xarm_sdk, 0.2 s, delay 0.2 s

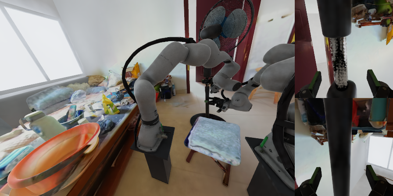R 668 -97 330, 51 86 -2, -86 51 -1, 90. L 682 -87 563, 90 44 -4, -44 90 0, 90. Camera -436 49 883, 81 45 -39, 40 -89 -20
right.set_servo_cartesian([667.7, -97.1, 329.9, -147.2, 88.7, -87.9])
right.set_gripper_position(846)
left.set_servo_cartesian([681.9, -87.0, 563.0, 179.5, 87.7, -154.3])
left.set_gripper_position(847)

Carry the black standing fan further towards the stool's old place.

right.set_servo_cartesian([666.8, -93.1, 331.6, -190.4, 89.2, -130.2])
right.set_gripper_position(850)
left.set_servo_cartesian([679.3, -87.4, 568.3, 173.7, 88.2, -160.4])
